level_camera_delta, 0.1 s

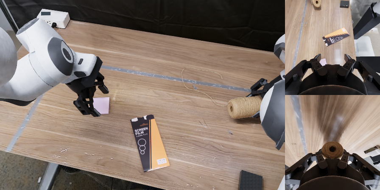R 403 816 524, -54 84 -9, 15 0 -99, 62. L -134 717 477, 45 89 -9, -22 1 -98, 85. Camera 879, 0 82 58, 100 0 0

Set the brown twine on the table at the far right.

R506520501500499500460 L469501495500498498501
